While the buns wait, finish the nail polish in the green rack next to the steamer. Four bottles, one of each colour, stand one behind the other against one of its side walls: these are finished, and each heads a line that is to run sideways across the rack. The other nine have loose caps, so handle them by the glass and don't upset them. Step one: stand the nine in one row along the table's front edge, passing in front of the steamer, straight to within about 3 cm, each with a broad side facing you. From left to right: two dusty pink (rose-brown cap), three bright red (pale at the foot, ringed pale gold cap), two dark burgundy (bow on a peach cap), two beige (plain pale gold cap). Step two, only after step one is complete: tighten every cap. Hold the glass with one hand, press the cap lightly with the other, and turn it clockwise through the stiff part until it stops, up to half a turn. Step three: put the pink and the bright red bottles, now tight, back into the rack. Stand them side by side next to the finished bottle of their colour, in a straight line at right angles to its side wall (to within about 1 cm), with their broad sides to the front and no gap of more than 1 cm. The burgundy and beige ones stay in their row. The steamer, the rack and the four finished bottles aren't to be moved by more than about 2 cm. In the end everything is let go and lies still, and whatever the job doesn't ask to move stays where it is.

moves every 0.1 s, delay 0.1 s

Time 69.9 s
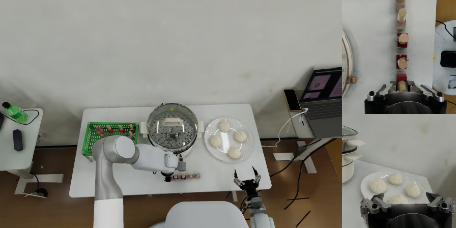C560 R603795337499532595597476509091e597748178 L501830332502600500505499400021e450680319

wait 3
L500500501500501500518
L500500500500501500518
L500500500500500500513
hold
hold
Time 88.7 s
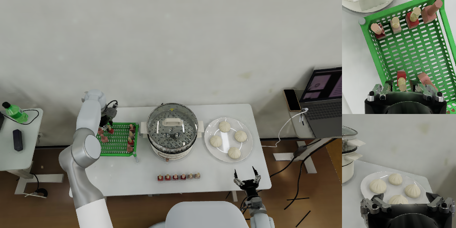C560 R603795337499532595597476509091e597748178 L416793395502600499465500406038e424681313

L498513498
L498511499
L498510499
L498509499
L498509498
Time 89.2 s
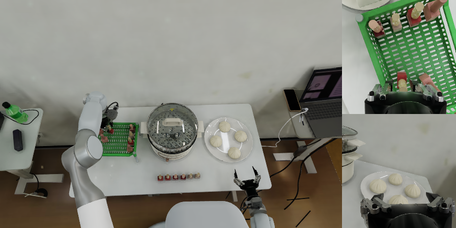C560 R603795337499532595597476509091e597748178 L415798395501600499465500406038e425684313

L498508499
L498506499
L499503499
hold
hold
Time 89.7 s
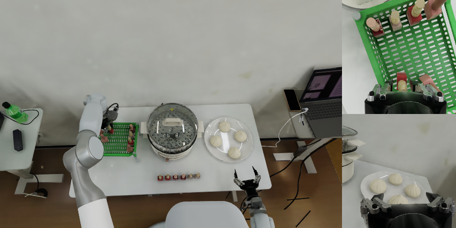C560 R603795337499532595597476509091e597748178 L415800395501600499465500406038e425685314

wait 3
L500501499500500500478
L500501499500500500478
L499500499499500500484
hold
hold
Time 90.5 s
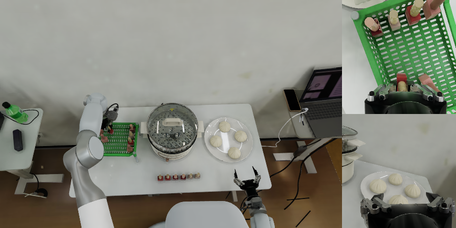C560 R603795337499532595597476509091e597748178 L415800394501600499465499407021e425685314

hold
L501485500500500500506
L501470500
L499453502
L498447501
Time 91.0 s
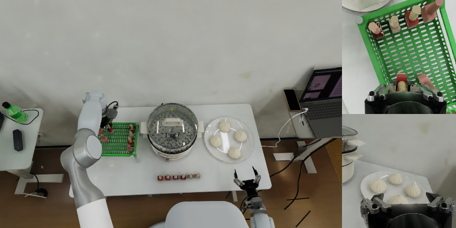C560 R603795337499532595597476509091e597748178 L416793394501600498464499407021e425680312

L506450493501498500500
L514456485501496500500
L522475476500497500500
L525490473499497500500
L524499470498497500500
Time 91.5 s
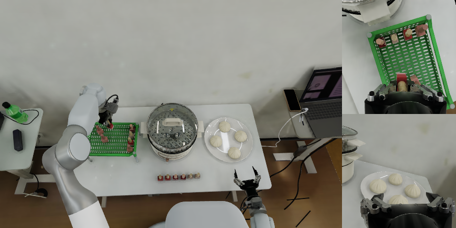C560 R603795337499532595597476509091e597748178 L422774389501600500469500405021e421661306

L524499472499497500500
L524499472500497500500
L524500472500497499500e493484488
L524500471499497499500e494486488
L525500472499497500500
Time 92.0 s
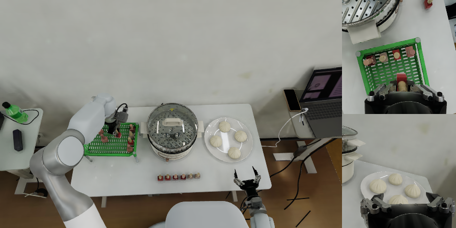C560 R603795337499532595597476509091e597748178 L434775375501600499475500403021e420651300

L526499474499497500500
L526500474500497500500
L526500473500497500500
L526500472499498500500
L526500473499498500500
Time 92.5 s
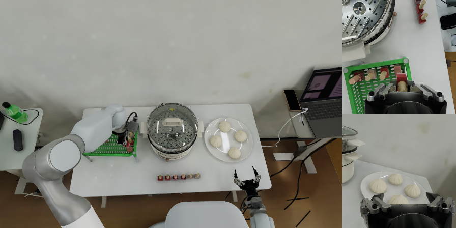C560 R603795337499532595597476509091e597748178 L447775363501600499482499402021e420645296

L526502473500497499500
L525502474500497499500e497496495
L523509475499497500500
L523515476500497500500
L521519476499497500500
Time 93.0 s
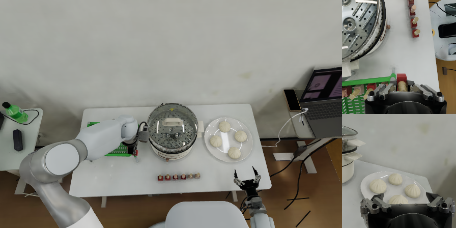C560 R603795337499532595597476509091e597748178 L459777351502600500488500401021e420643295

L518525478498497500500
L515530483499497500500
L513531483499497500500
L513531483499497500500e516511515
L513532484499497500500e519511516
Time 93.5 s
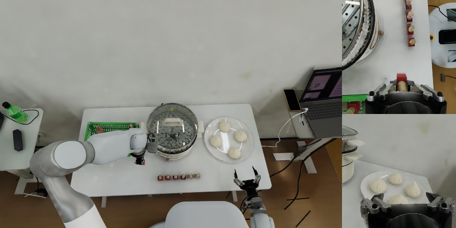C560 R603795337499532595597476509091e597748178 L467790343502600500494500400021e422649300

L510532485499497500500
L509533485499496500500
L512534484499497500500e514521516
L513533484498497500500e518519516
L510533486498497500500
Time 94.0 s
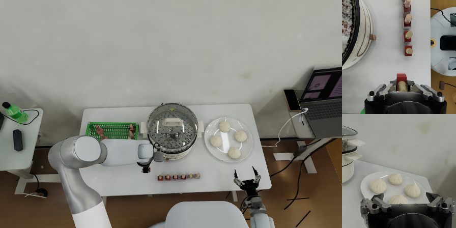C560 R603795337499532595597476509091e597748178 L474806336502600500500500400021e429657307

L508534489499497500500
L508531489500497500500
L506520493
L503517496e510511506
L502517500e511511506
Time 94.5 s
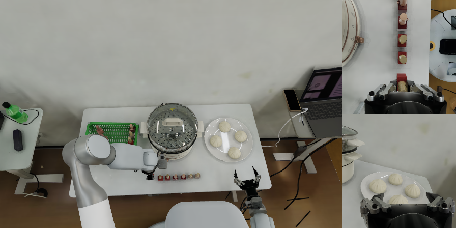C560 R603795337499532595597476509091e597748178 L478820332502600500504500400021e433667313

L499518499
L499515499
L500512500
L501510500
L500509501
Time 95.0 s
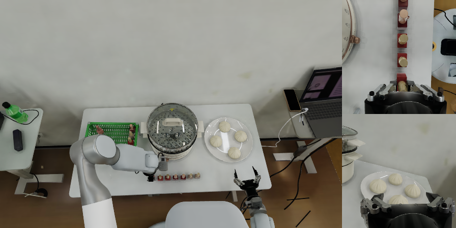C560 R603795337499532595597476509091e597748178 L478826331502600500504500400021e436672315

L500508500
L500508500
L500508500
L499505501
L499502501
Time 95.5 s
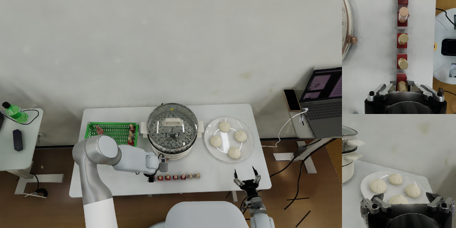C560 R603795337499532595597476509091e597748178 L478830331502600500504500400021e437675316

hold
hold
hold
L500501501499499500518
L500501500499499500518
L500501500500500500513
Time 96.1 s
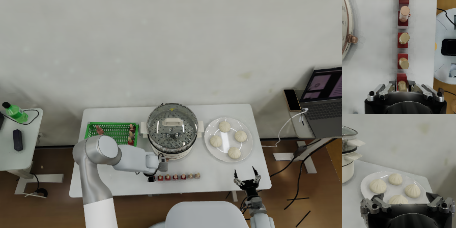C560 R603795337499532595597476509091e597748178 L478830331502600499505499400030e437675316

hold
hold
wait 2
L490485500
L480470499
L473459505
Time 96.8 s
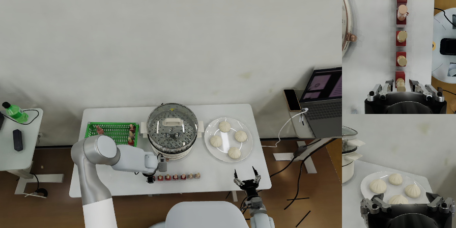C560 R603795337499532595597476509091e597748178 L476827330502600499504499400038e435672315

L474456507
L476455515501498500500
L478455520
L480456524501498500500
L481457526501497500500
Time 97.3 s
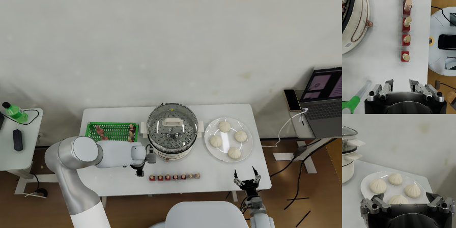C560 R603795337499532595597476509091e597748178 L464806335502600498506498400038e426654305

L480458530502497500500e499471482
L478459531e500474483
L472464532501498501500
L468470534501497501500
L467480532502497500500
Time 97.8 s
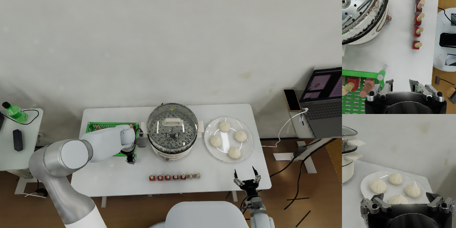C560 R603795337499532595597476509091e597748178 L451786349502600498510498400038e424643297

L469487529502497500500
L473492523
L473495523
L470497523500498500500
L471498521
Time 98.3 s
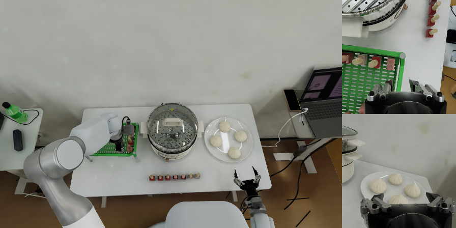C560 R603795337499532595597476509091e597748178 L438782359502600499512499401038e422644296

L471498522501498500500
L470498523501498500500e490514504
L471498522
L473498522501498500500
L473497522500498500500
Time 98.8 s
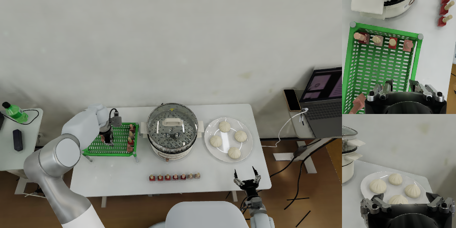C560 R603795337499532595597476509091e597748178 L424781369502600499514499401038e418650298

L472498520
L482499514
L486499511501498500500
L487499510
L486499510
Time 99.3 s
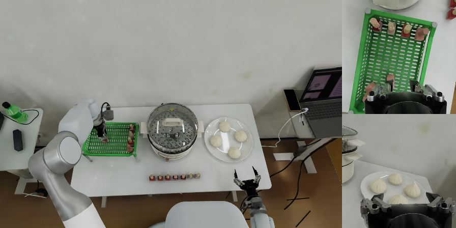C560 R603795337499532595597476509091e597748178 L414781376502600499516499401038e417655301

L489499508
L490499507
L492499506
L492499505
L493499505
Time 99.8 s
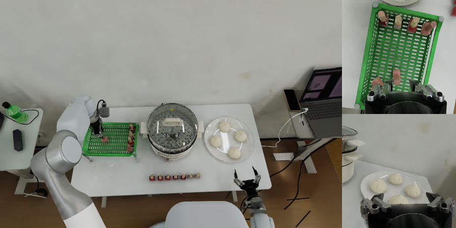C560 R603795337499532595597476509091e597748178 L410780379502600499517499401038e417658302

L493499505
L494500504500499500500
L497500503
hold
hold
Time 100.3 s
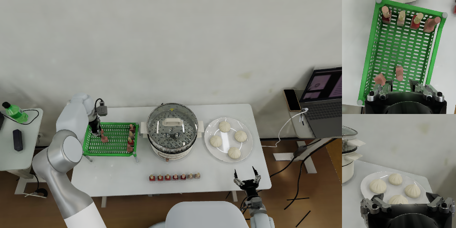C560 R603795337499532595597476509091e597748178 L407780381502600499518499402038e417660303

hold
hold
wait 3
L500513499500500500508
L500527499500500500508
L500533498500500500506
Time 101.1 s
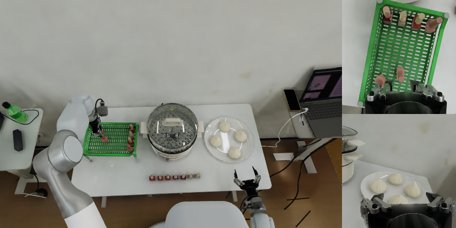C560 R603795337499532595597476509091e597748178 L407783381502600500518499402042e417661304

L500528499
L500521500
L500512500
L501509501
L501510502
